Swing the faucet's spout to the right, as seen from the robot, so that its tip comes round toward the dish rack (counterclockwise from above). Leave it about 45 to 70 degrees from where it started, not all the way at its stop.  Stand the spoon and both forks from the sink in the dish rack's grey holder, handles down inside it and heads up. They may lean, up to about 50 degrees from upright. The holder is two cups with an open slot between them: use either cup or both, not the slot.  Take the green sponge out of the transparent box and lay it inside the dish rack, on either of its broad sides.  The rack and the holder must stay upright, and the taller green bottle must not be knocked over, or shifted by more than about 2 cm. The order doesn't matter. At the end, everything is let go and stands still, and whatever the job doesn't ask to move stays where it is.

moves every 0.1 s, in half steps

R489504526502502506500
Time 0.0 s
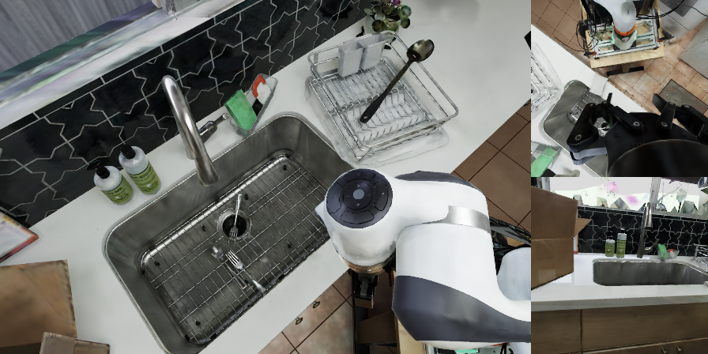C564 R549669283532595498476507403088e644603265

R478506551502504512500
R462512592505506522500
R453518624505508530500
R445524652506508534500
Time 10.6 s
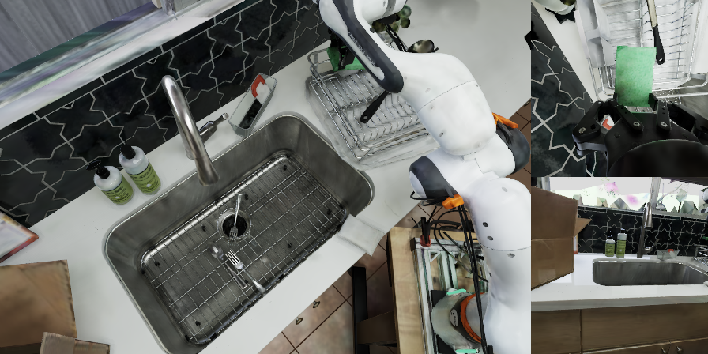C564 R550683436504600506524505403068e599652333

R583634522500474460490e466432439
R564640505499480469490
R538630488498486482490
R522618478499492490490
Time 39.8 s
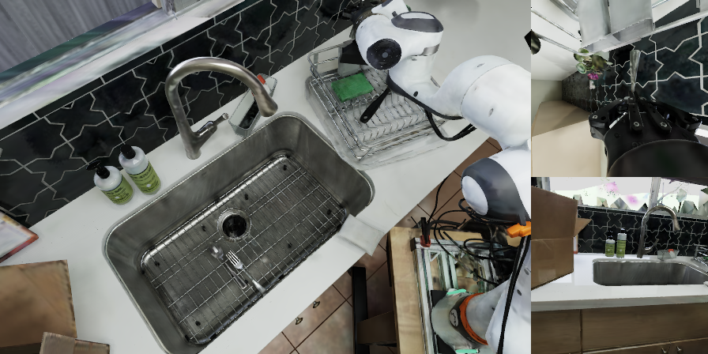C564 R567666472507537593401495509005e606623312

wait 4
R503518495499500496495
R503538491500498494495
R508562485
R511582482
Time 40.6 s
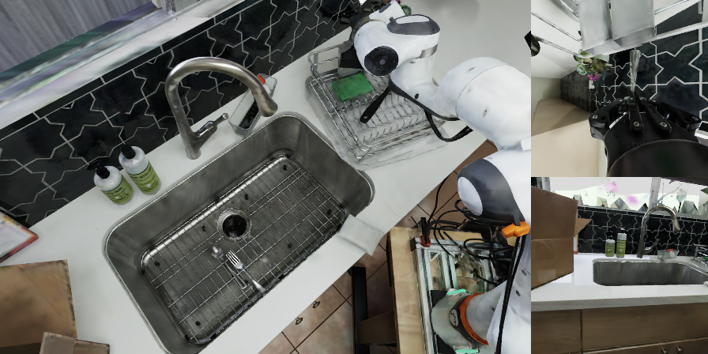C564 R566669472507535593400498508005e605623312

R515592481
R517594480
R515582481
R514572483
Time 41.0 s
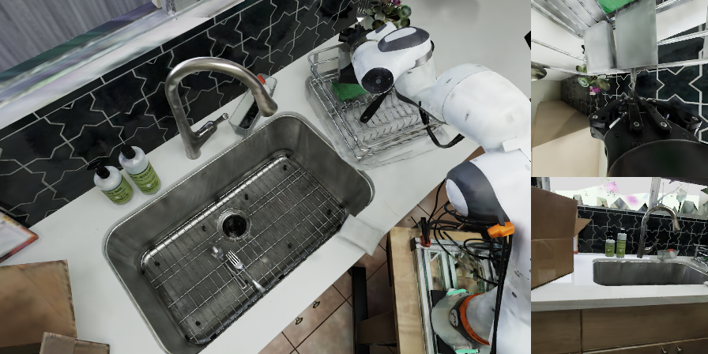C564 R568683470507535593400499508005e601626313

R512558484
R512552484
R508534487
R507520487
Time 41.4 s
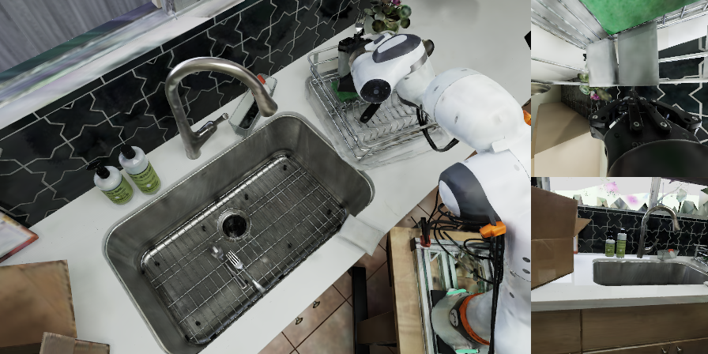C564 R569690469507536593400498508005e600628313

R505508490
R505504490
R505504490498502501521
R505504490498500501521
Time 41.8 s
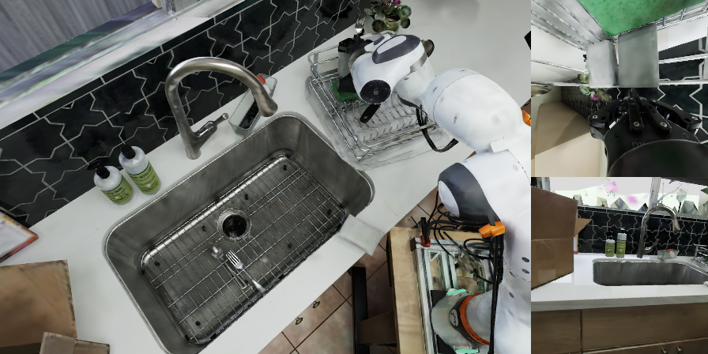C564 R569691469507536593400498508010e599628314

R503504491498500501521
R503502491498500501511
R504500492
R502498493
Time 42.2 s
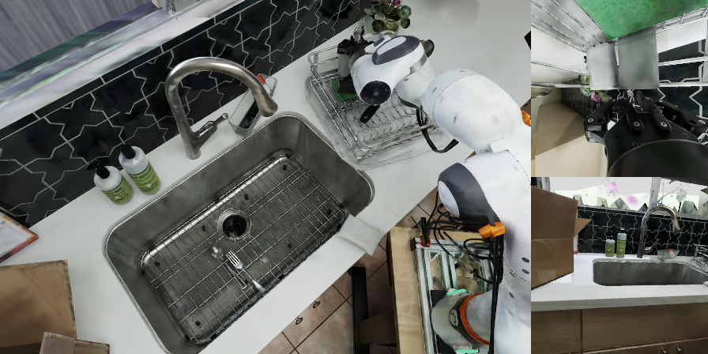C564 R570692468507536593400498508026e599628313

R502496493
R501496496
R501496496
hold
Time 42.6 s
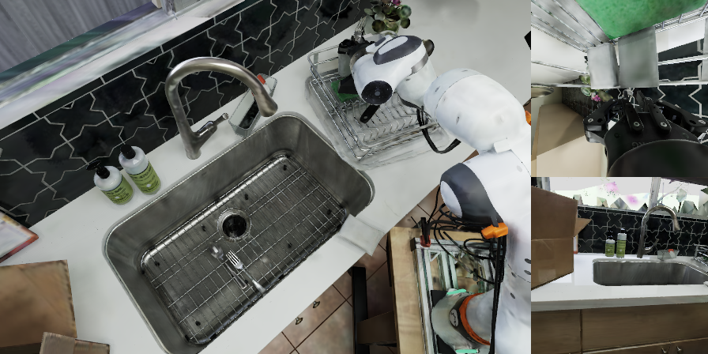C564 R570691468507536593400497508026e600627313

hold
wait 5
R497484484
R495466466
R496444440496500499500
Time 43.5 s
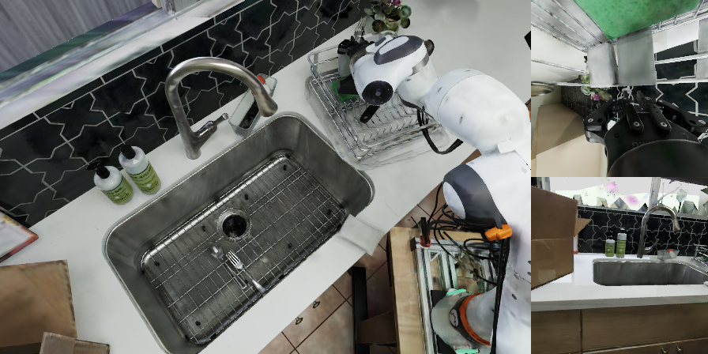C564 R569690466506537593400498507026e600626312

R499426423493502498500
R506420412483504499500
R510422407477506499500
R507434391468504500500
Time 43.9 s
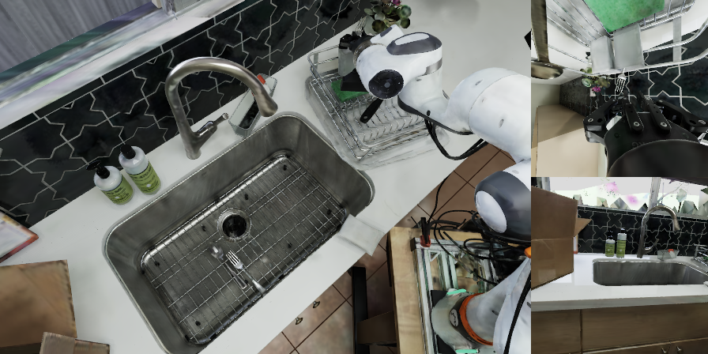C564 R566678457504541591400498505026e607617303

R501444376464502499500
R486464343460496498500
R473476316455492497500
R462494296455488496500
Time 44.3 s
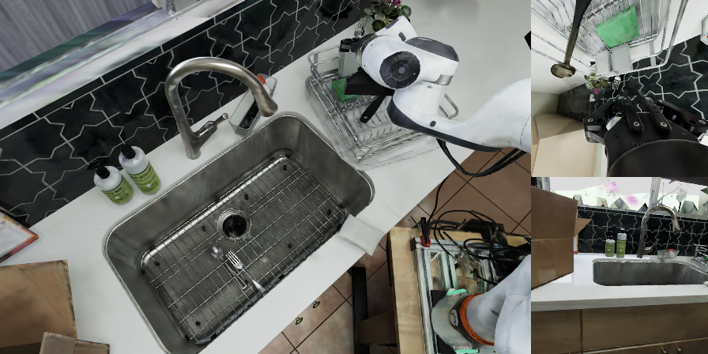C564 R561669436501557582400499503026e620608289

R459506286455486496500
R459514284456484495500
R460518288459484496500
R457520293459484496500
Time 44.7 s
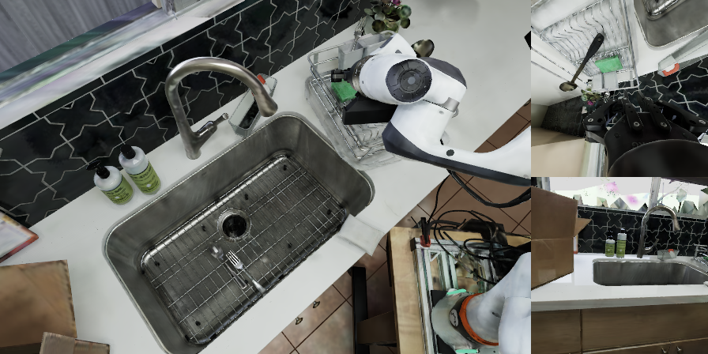C564 R551669405496572569400501493026e634603277

R457520298459484496500
R449530306458484494500
R443538313458482494500
R432558326458482492500
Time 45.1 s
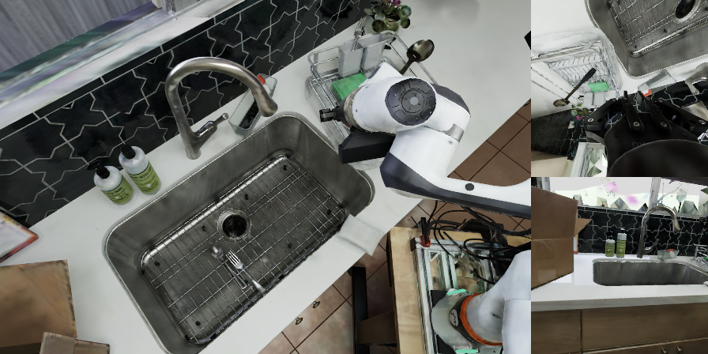C564 R540673375491584554402501482026e642603271

R425572337457480491500
R414592355458480488500
R406606370460478487500
R397622388462478485500
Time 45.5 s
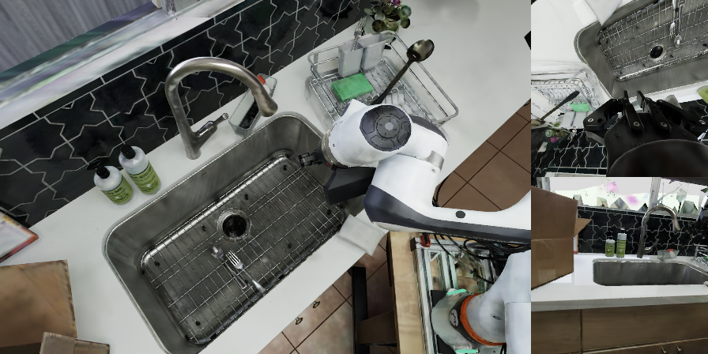C564 R528685351488593536405501468026e639603271

R391634400464478484500
R382638412464480484500
R370638422466480486500
R357638434468480485490
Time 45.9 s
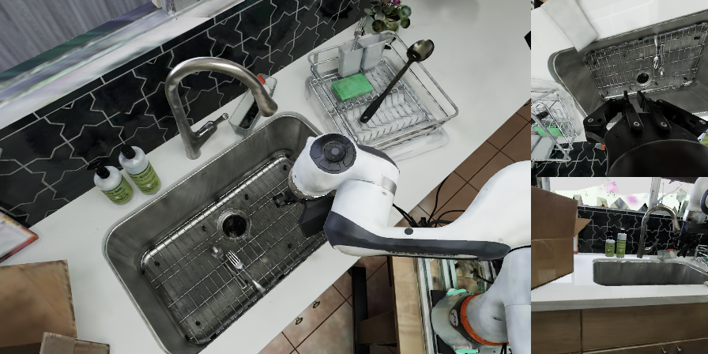C564 R514705333493598517411502455025e623604274

R349642441468480485490
R342646452468480485492
R337650457470482484500
R337654468471484482500
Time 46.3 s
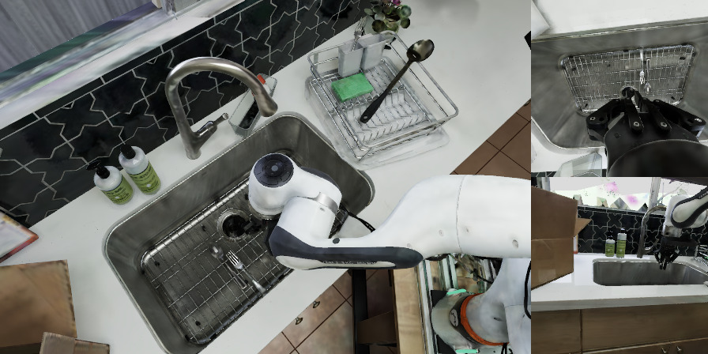C564 R496724322498600503417500444016e599613277

R336654472471484480500
R345654482471488480500
R355654487473490481500
R382650493479494486500
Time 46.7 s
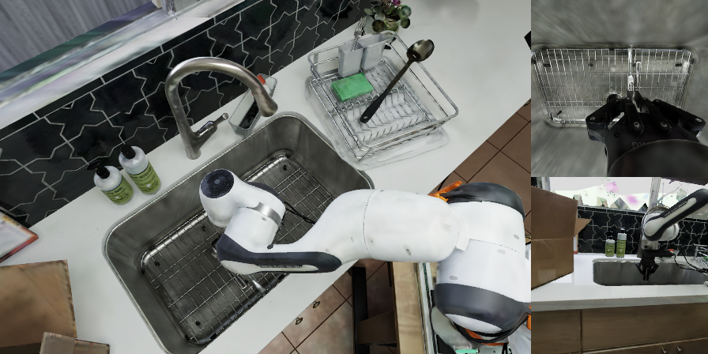C564 R477744317508599493423502437016e576631282

R404646495482496491500
R431638495486500494500
R450630493489502497500
R465606494491504499500
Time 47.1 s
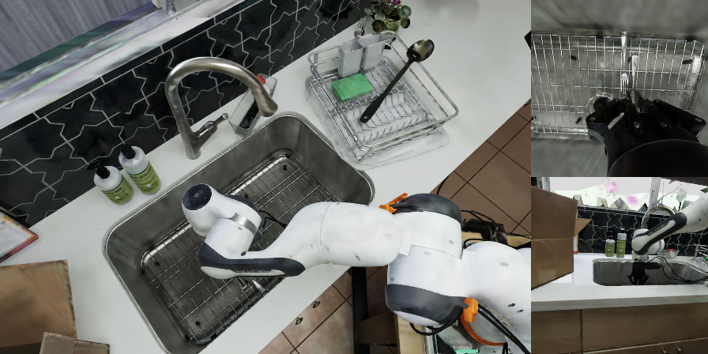C564 R470763315512599490425502434016e565647285

R472588496492506501500
R473558500492506502500
R475536502492506502500
R478522503492506502500
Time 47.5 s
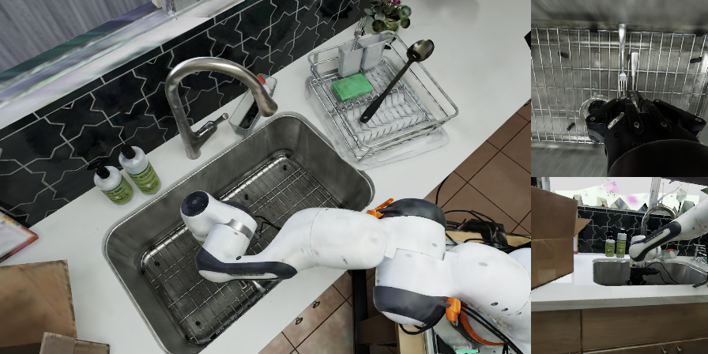C564 R468770315512599489425502434016e562653285

R482518504492506502500
R488518502492506502500
R492520501492506501500
R494518502494504500500
